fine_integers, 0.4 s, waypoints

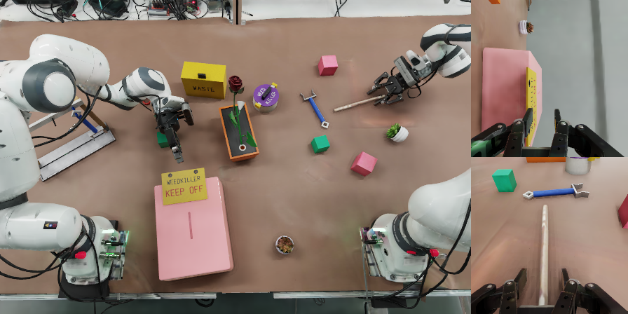R 554 -562 15, -21 68 -70, 96 29 0, 52. L 250 221 139, -95 -32 1, 0 1 100, 34. Camera -77 22 1045, 34 0 -94, -1 -100 0
55409,-56237,1495,-14493,-19533,-6078,5210,24953,22084,13940,13346,-9672,-9551,3382

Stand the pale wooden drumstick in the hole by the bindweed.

55402,-56231,1499,-14486,-19542,-6066,5247,24790,22070,13396,13460,-9781,-9782,3406
